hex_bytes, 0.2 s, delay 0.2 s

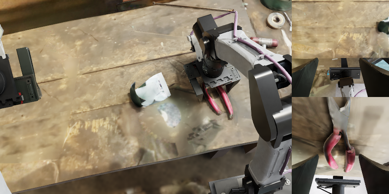R 146 840 324, 0 100 -2, 94 0 33, 87. L -310 549 217, -8 88 48, 98 0 18, 87. Camera 856, -7 93 35, 100 7 0

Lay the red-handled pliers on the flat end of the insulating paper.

80680E7FF7F180281FACF800800800800800800000
